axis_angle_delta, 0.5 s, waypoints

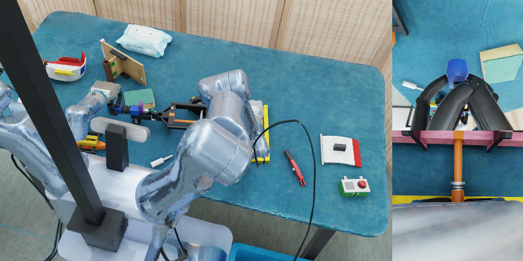R 443 -213 25, -6 34 -94, 98 21 1, 15, tips -5 100 108, -24 112 138, -25 80 84, -39 82 69, -57 80 62. L 367 181 67, 9 -49 -87, 98 17 0, 23, tips 25 94 113, 55 113 139, 46 80 85, 53 84 62, 67 80 48. Camera -353 -277 1058, 57 15 -80, 27 -96 1

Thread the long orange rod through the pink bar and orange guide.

right position: -0.3 1.1 0.0; rotation: -0.44 0.82 -0.37 0.2; gripper: 0.0; thumb: 0.0 0.0 0.0; index: 0.0 0.0 0.0
left position: 0.0 0.0 0.0; gripper: 0.0; thumb: 0.0 0.0 0.0; index: 0.0 0.0 0.0
